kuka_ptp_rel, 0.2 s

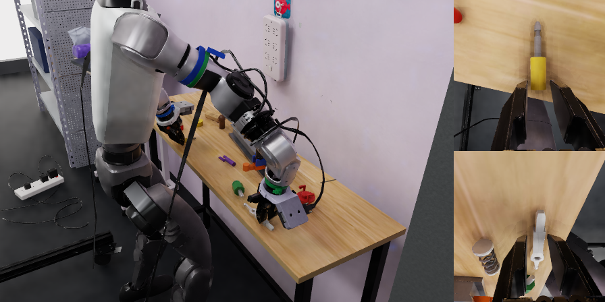R joints -61 -18 -127 49 -37 67 -32, 227 -216 15, -6 25 -97, -97 -24 0, 22. L joints -10 57 -74 -11 -96 -18 48, 127 207 16, 35 16 -92, 41 -91 0, 23. Camera -87 -875 585, 28 83 -48, 95 -32 0

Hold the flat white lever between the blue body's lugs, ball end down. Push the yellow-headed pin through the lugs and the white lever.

R: PTP_REL {A1 -0.17, A2 0.17, A3 -0.19, A4 -0.15, A5 0.05, A6 -0.45, A7 -0.60}
R: GRIP(17.3)
L: PTP_REL {A1 2.07, A2 -0.57, A3 3.03, A4 0.14, A5 1.28, A6 2.03, A7 0.16}
L: GRIP(19.7)
